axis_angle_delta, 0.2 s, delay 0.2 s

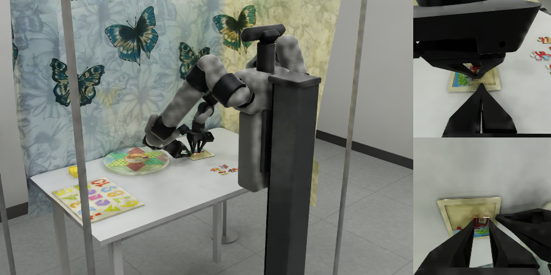R 463 -82 24, 2 12 -99, 17 98 12, 27. L 462 -41 16, -14 -82 -55, -98 21 -6, 0. Camera -1113 1165 818, 72 -60 -34, -64 -77 0

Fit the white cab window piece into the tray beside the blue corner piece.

right position: 0.1 0.1 -0.4; gripper: 2.3
left position: -1.2 0.9 -2.1; rotation: 0.72 0.69 0.02 3.0
